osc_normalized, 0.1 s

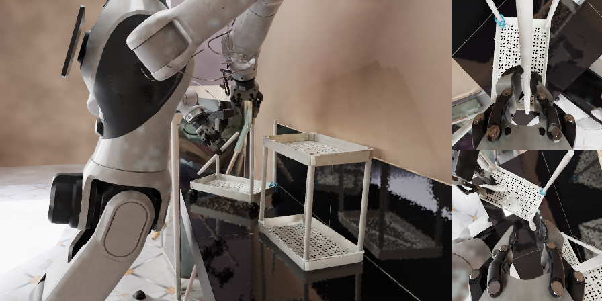R 326 32 328, 30 48 -82, 86 -52 0, 37. L 284 191 178, 42 -52 -75, -79 -62 -1, 10. Camera -169 -1154 448, 33 93 -19, 94 -33 0

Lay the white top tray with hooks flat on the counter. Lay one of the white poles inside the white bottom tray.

[0.004, -0.007, -0.001, 0.000, 0.000, 0.000, 0.37, 0.029, -0.033, -0.063, 0.181, 0.127, -0.020, 1.00]
